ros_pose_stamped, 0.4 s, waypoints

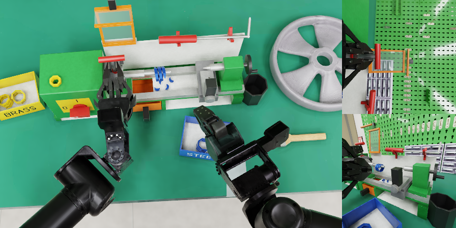R 483 -42 167, 83 43 -35, -31 -16 -94, 0. L 584 160 211, 99 7 12, 7 -100 1, 10. Camera 139 38 1089, 35 -1 -94, -3 -100 0
right_pose: {position: {x: 0.4828, y: -0.0419, z: 0.1667}, orientation: {x: -0.701, y: 0.426, z: -0.295, w: 0.489}}
right_gripper: {position: 0.0000}
left_pose: {position: {x: 0.5841, y: 0.1603, z: 0.2105}, orientation: {x: -0.664, y: -0.028, z: -0.747, w: 0.022}}
left_gripper: {position: 0.0098}

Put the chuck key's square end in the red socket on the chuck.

right_pose: {position: {x: 0.4833, y: -0.0414, z: 0.1665}, orientation: {x: -0.701, y: 0.427, z: -0.295, w: 0.490}}
right_gripper: {position: 0.0400}
left_pose: {position: {x: 0.5821, y: 0.1603, z: 0.2065}, orientation: {x: -0.665, y: -0.027, z: -0.746, w: 0.022}}
left_gripper: {position: 0.0479}
